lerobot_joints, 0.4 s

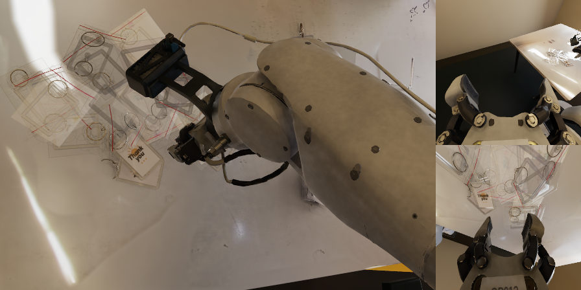R joints 49 -81 -81 -98 50 -16 38, 435 -211 58, 7 7 -100, 68 -74 0, 67. L joints 100 -57 -151 -122 0 -31 -81, 355 434 306, 88 -40 -26, -41 -91 1, 126. Camera 298 2 708, 18 -35 -92, -6 -94 35
{"right_j1.pos": 48.6, "right_j2.pos": -81.2, "right_j3.pos": -81.0, "right_j4.pos": -98.2, "right_j5.pos": 50.2, "right_j6.pos": -16.3, "right_j7.pos": 38.2, "right_grip.pos": 53, "left_j1.pos": 100.3, "left_j2.pos": -56.6, "left_j3.pos": -151.2, "left_j4.pos": -121.8, "left_j5.pos": 0.0, "left_j6.pos": -30.7, "left_j7.pos": -80.5, "left_grip.pos": 100}

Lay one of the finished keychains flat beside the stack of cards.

{"right_j1.pos": 48.3, "right_j2.pos": -79.4, "right_j3.pos": -75.0, "right_j4.pos": -107.9, "right_j5.pos": 49.1, "right_j6.pos": -7.0, "right_j7.pos": 28.9, "right_grip.pos": 39, "left_j1.pos": 100.3, "left_j2.pos": -56.6, "left_j3.pos": -151.2, "left_j4.pos": -121.8, "left_j5.pos": 0.0, "left_j6.pos": -30.7, "left_j7.pos": -80.5, "left_grip.pos": 100}
